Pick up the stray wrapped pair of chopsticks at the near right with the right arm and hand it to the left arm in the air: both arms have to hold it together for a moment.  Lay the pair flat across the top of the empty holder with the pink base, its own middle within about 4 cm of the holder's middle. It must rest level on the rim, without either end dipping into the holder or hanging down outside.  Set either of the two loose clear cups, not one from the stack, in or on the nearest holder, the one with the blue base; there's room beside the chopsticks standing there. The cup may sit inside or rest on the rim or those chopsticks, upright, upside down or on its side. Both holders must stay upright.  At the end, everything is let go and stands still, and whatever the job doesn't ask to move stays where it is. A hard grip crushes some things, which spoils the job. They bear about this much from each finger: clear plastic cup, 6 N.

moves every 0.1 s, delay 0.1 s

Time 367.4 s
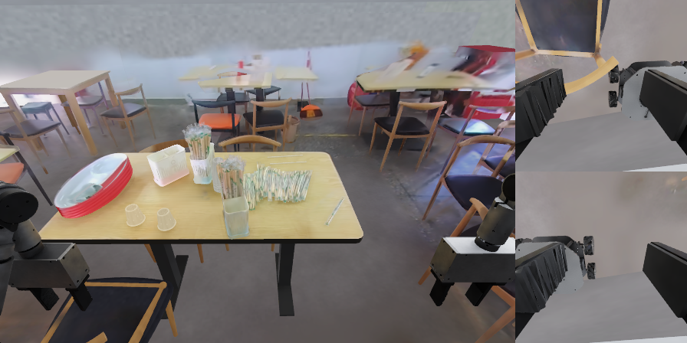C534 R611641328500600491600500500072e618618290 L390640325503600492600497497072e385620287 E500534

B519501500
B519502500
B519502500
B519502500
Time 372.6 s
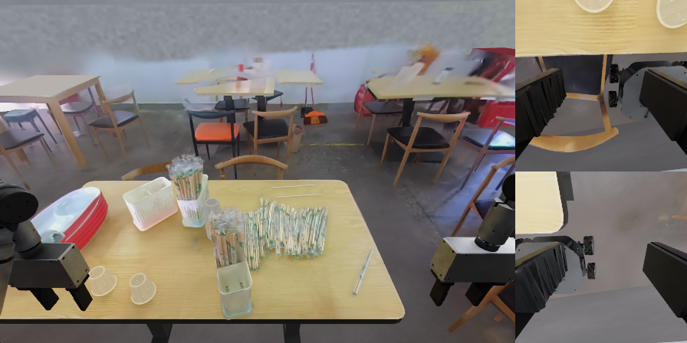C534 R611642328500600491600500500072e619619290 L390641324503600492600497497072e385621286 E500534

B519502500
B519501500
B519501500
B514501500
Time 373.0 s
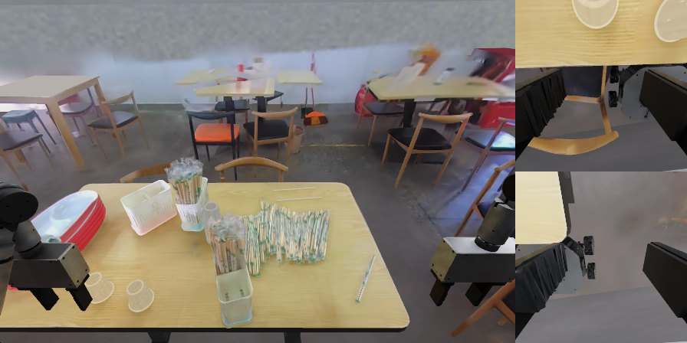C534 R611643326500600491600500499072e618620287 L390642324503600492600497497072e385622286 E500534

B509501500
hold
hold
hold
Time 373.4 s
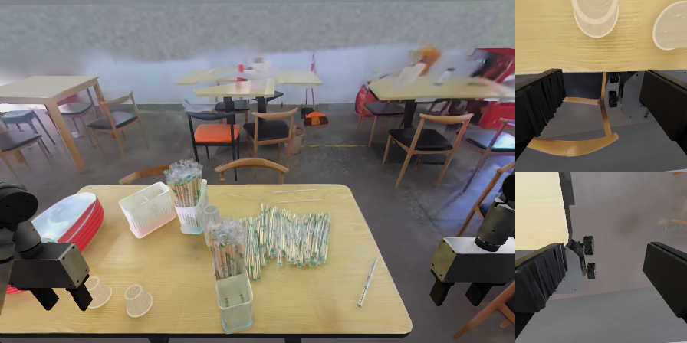C534 R610642329500600491600500499072e616619291 L389641329503600492600497496072e383621292 E500534

hold
R495501507500503500478 L504494506502501500468
R490502515501507500478 L508487512504501500468
R482502525502511500494 L514479520507501500492
R476503532502514500500 L518473526509502499500
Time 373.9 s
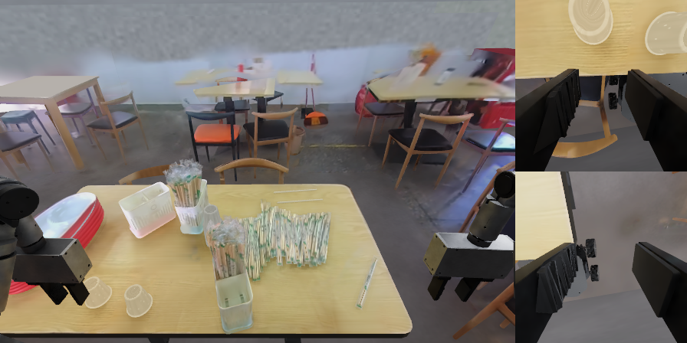C534 R607642334500600492600499491051e613619293 L391638332502600496600497495043e385619295 E500534

R472505538502515500500 L521467531510503499500
R470506542503516500500 L523463534511503500500
R469509541503516500500 L524463534512503499500e508477530
R469512540502515500500 L523463534512503499500e505477527
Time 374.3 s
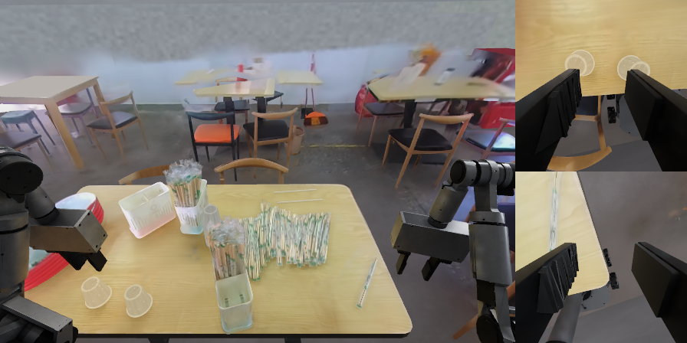C534 R595645351499600496594499466051e600616301 L401624346504599511599497490042e391612307 E500534

R473513535501512500500 L522462534512503500500
R476513531501510500500 L523462534512503500500
R482512524501508500500 L520467530511503500500
R486511518501505500500 L518470526509502499500
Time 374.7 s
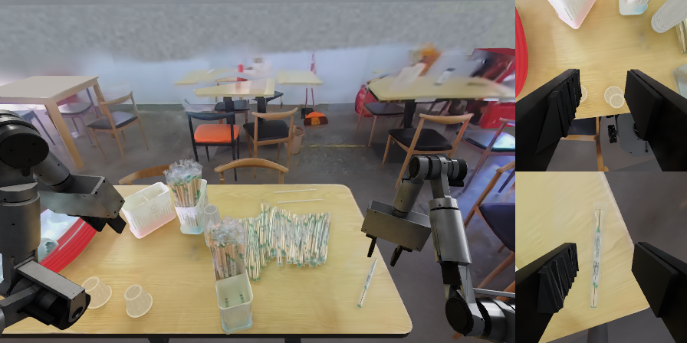C534 R585651366500600499586500449051e589612307 L411608360505596529599499485042e395602318 E500534

R490507512500503500500 L514477521507501499500
R493505508500502500500 L511482517506501500500
R496503504 L508487511504501500500
R498500500 L506491507e496492505
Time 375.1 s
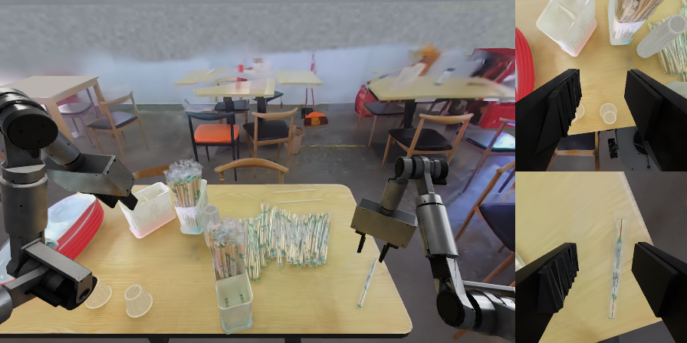C534 R581654371500600500584500445051e586610308 L417599369507592538599500483042e397596323 E500534

L502496504e494496503
Re505500501
Re505501501
hold
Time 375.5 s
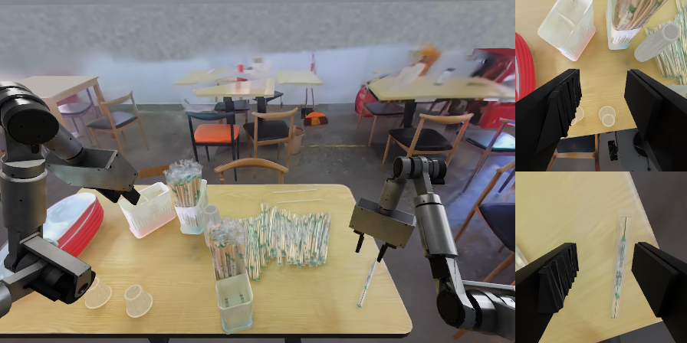C534 R580654371499600500584500445051e587610308 L418597370507592539599500483042e396594324 E500534

hold
hold
hold
R502504495500501500479
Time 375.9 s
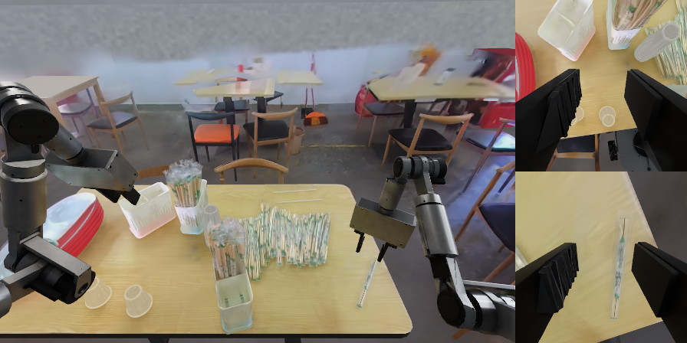C534 R580654371500600500583500445051e587610308 L418597370507592539599500483042e396594324 E500534

R503507490500501501479
R504511486500500501494
R505515484
R503516488
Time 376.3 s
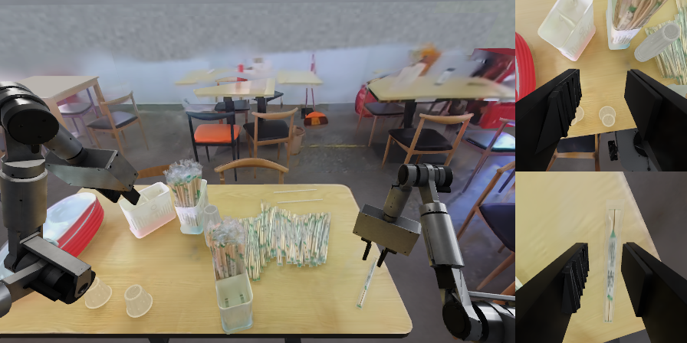C534 R582658365499600500583500444030e588614304 L418597370507592539599500483042e396594324 E500534

R501515493
R500511497
R500507499500501500500
R500503499
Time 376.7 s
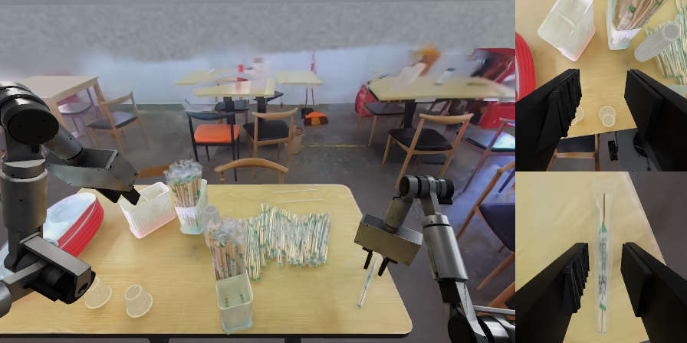C534 R583663364499600500583501444030e589616300 L418597370507592539599500483042e396594324 E500534

hold
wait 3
R500501500
R500502500
R500503500
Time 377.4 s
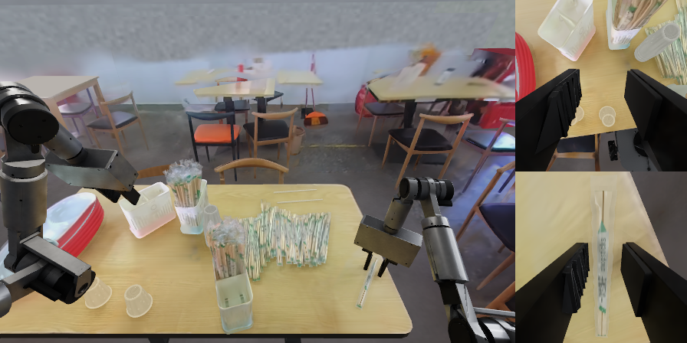C534 R583663364499600500583501444030e589617300 L418597370507592539599500483042e396594324 E500534

R500503500
R500502500
R500502500
R500503500
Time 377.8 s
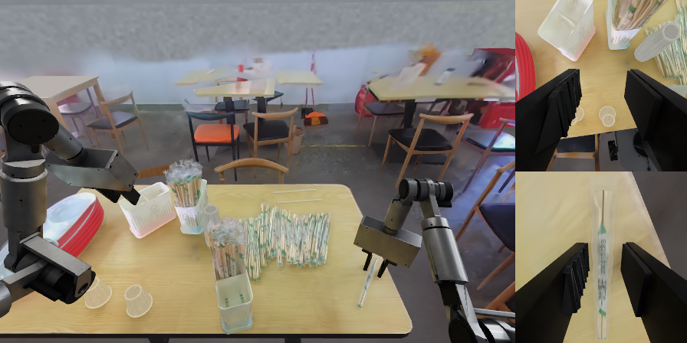C534 R583664364499600500583501444030e589617299 L418597370507592539599500483042e396594324 E500534

R500503500
R500503500
R500500500
R500500500
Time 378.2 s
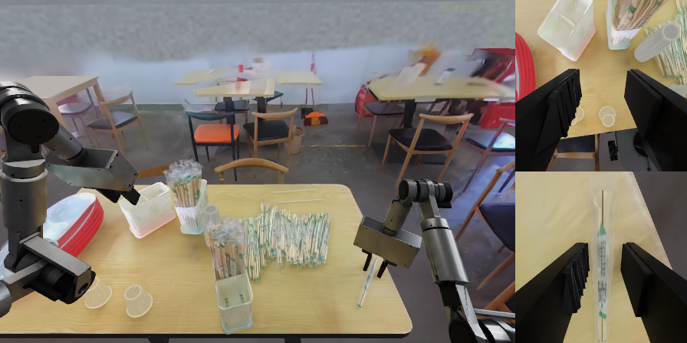C534 R583665364499600500582501443030e589617299 L418597370507592539599500483042e396594324 E500534

R500500500
R500499500
hold
R500500499500500500478
R500500500500500500478
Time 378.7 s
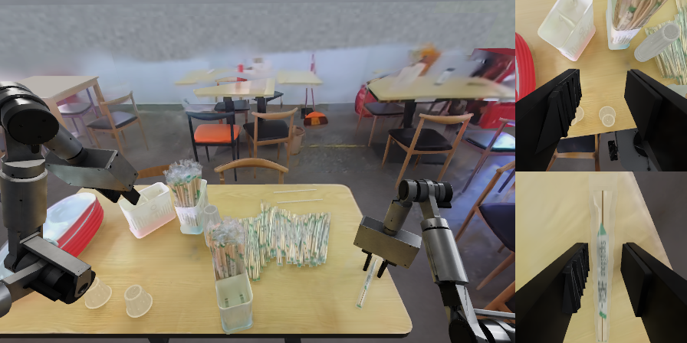C534 R583665364499600500582501443021e589617299 L418597370507592539599500483042e396594324 E500534

R500500500500500500495
hold
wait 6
R499494500500502502495 L510498497501503501500
R499488500500503504495 L520496495501505502500
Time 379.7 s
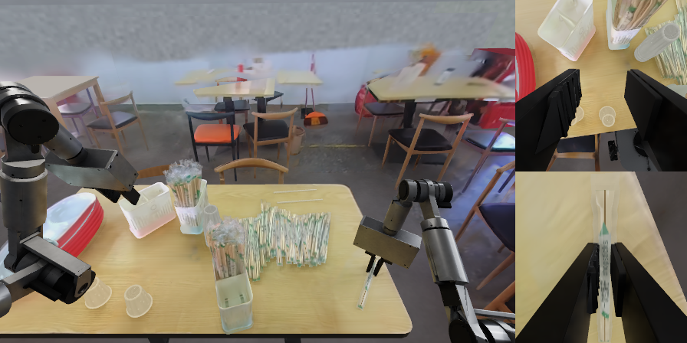C534 R583665364498600500582501443010e589617299 L418597370507592539598500483042e397594324 E500534

R494478500501506506495 L533494492501508503500
R489470499501508509507 L543492490501510504500
R478462497501510513500 L551490488502511505500
R469456494501513515500 L556488487502513506500
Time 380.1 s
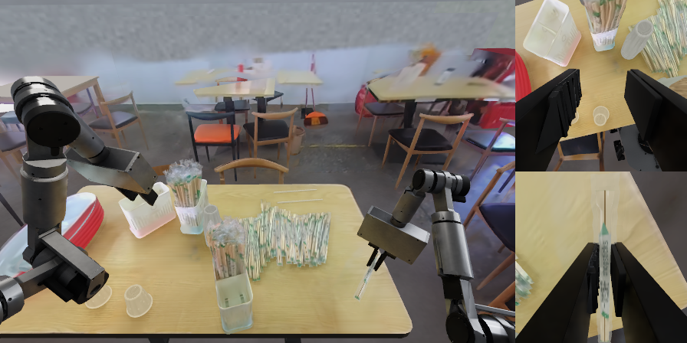C534 R579654362487599501575510435010e587615301 L433594367507591540595506470042e406591326 E500534

R462458493501513515500 L557488487501514506500
R458462493501512515500 L557488487502513505500e528479503
R455463492501512515500 L557489486502513505500e525477503
R455464492501512514500 L555490485502513506500
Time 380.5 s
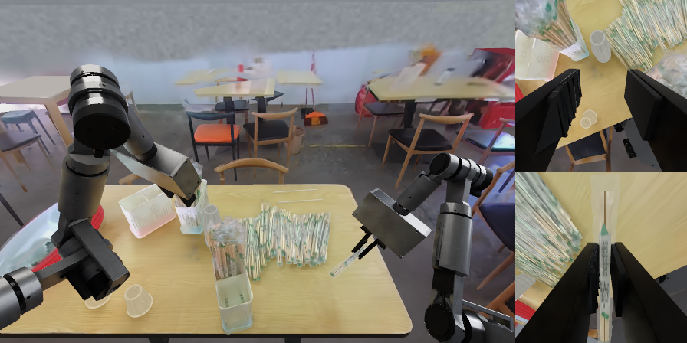C534 R562636359465594506556526422010e577612303 L458589361507591541587515452042e421583326 E500534

R460468492501510512500e481496496 L556492484502514507500
R464472493500509511500e488498495 L556494482502515507500
R473478495500507509500 L555498480502516507500e522474497
R479482495501505507500 L555500479502517507500e520472498
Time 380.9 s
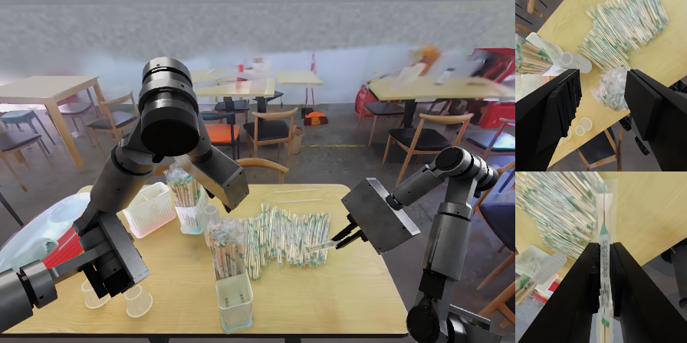C534 R546623356451586514538535414008e569610301 L483586354507591542572524435042e434574324 E500534

R485488497500504505500 L552502479503517508500
R489492498500503503500e507504499 L552505478503517508500
R495496499e516508501 L552508476502518508500
L552509476502518508500e520462490
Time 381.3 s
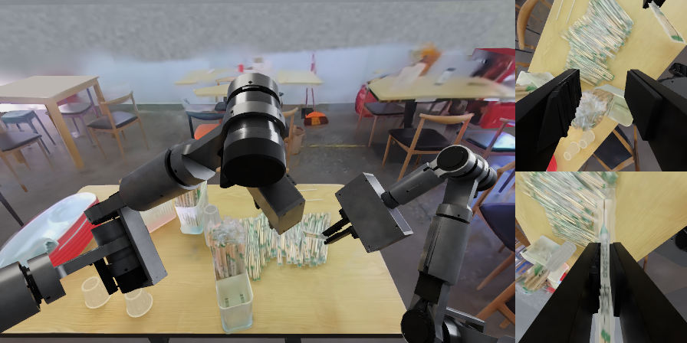C534 R539617354445582517530538413008e566609299 L507588344508590542549533419042e445564320 E500534

L540519489502513506500e511470495
L526527504503508505500
Re515505503 L513531509501504503500
Re519506503 L504529513
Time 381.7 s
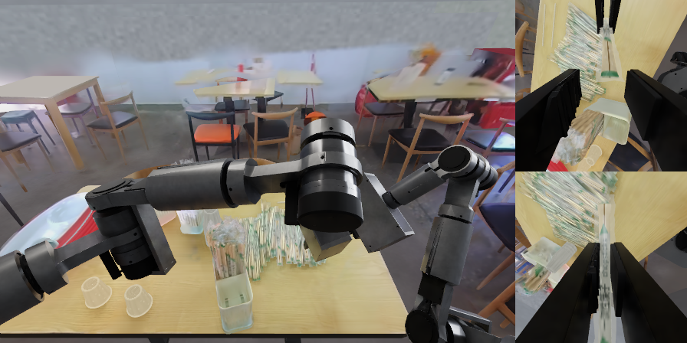C534 R539617354445582517530538413010e569611300 L524599341509590543530539413042e450555317 E500534

R502501500 L502525511e494501505
L500521509e494495506
L499513508
Re517505503 L500509505
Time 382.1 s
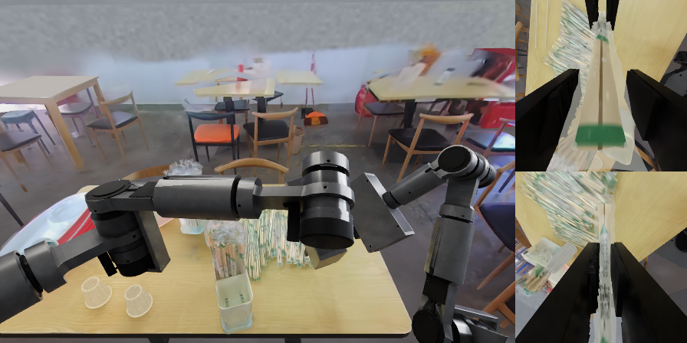C534 R540618355446582517530538413010e572612300 L524607345509590543529539413042e449556318 E500534

Re516504503 L500505502
L500502500e499495502
Le499494502
hold
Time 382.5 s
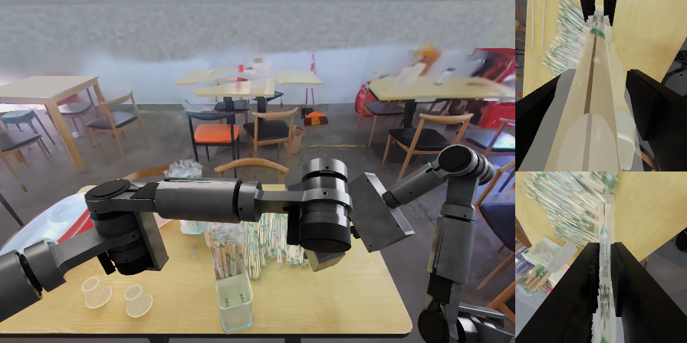C534 R540617355446582517530538413010e575612301 L524610345509590542529538412042e449556318 E500534

hold
hold
hold
hold
